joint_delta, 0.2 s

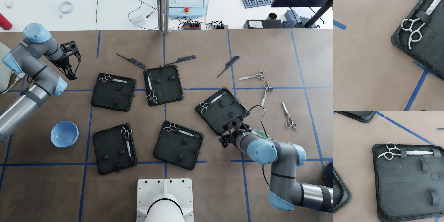R joints 15 -94 124 -69 75 48, 327 -306 108, 41 4 -91, 49 -86 18, 72. L joints -62 -119 -75 -103 -129 25, 654 467 112, 0 0 -100, -90 -43 0, 72. Camera 149 1 1041, 29 -1 -96, -3 -100 1

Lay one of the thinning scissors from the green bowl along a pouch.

R526491566410586432499 L500500500500500500501
